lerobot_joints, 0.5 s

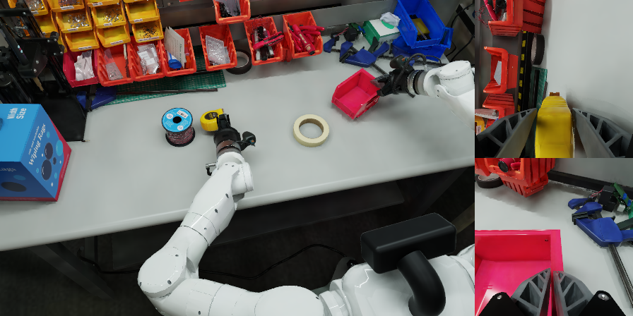R joints 3 -29 -13 -66 81 26 21, 664 -342 85, 71 31 -63, 41 -91 1, 2. L joints 33 -41 -15 -94 8 35 -5, 669 166 50, 92 -14 -38, -39 -6 -92, 38. Camera -74 314 1072, 50 -13 -85, -26 -96 -1
{"right_j1.pos": 2.9, "right_j2.pos": -29.5, "right_j3.pos": -12.8, "right_j4.pos": -66.0, "right_j5.pos": 80.9, "right_j6.pos": 26.4, "right_j7.pos": 21.0, "right_grip.pos": 3, "left_j1.pos": 33.1, "left_j2.pos": -41.2, "left_j3.pos": -15.4, "left_j4.pos": -94.0, "left_j5.pos": 7.5, "left_j6.pos": 35.3, "left_j7.pos": -5.0, "left_grip.pos": 47}

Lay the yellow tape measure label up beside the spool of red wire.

{"right_j1.pos": 1.4, "right_j2.pos": -30.0, "right_j3.pos": -13.3, "right_j4.pos": -64.6, "right_j5.pos": 80.4, "right_j6.pos": 24.5, "right_j7.pos": 22.1, "right_grip.pos": 49, "left_j1.pos": 33.6, "left_j2.pos": -42.3, "left_j3.pos": -15.4, "left_j4.pos": -92.2, "left_j5.pos": 7.5, "left_j6.pos": 34.2, "left_j7.pos": -4.1, "left_grip.pos": 84}
